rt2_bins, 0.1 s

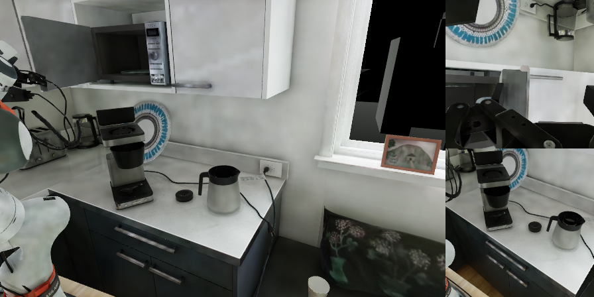R 352 315 559, 84 39 -37, -42 91 -1, 87. Camera -294 -694 649, 87 33 -35, 35 -94 -2

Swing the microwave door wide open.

0 127 130 128 128 128 127 0
